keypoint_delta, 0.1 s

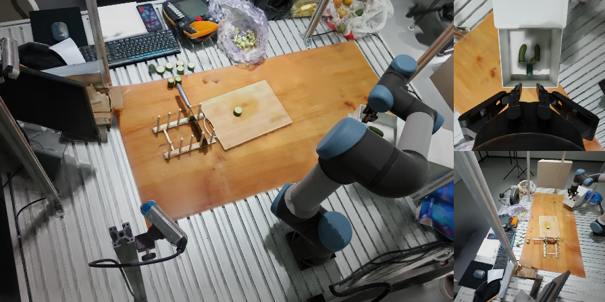R 716 1136 765, 7 100 -2, -27 0 -96, 34. Camera 1348, 14 88 44, 99 -16 0

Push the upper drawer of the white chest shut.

R470507507515499495515499495
